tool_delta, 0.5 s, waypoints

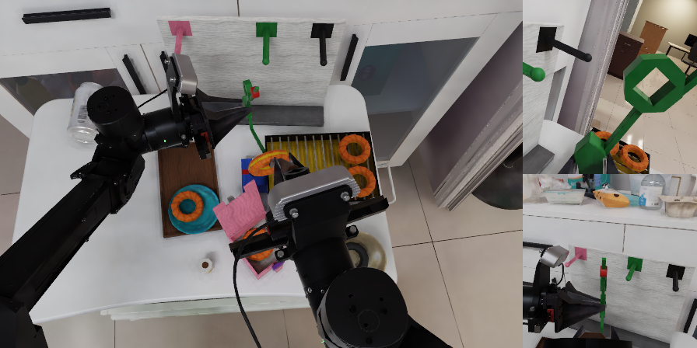R 27 419 180, -31 8 95, 95 0 31, 16. L -29 539 329, 95 1 31, 29 -36 -89, 18. Camera 761, 0 93 38, 100 0 0

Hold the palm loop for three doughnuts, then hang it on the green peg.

R487504538499501499484 L500500500501500499482
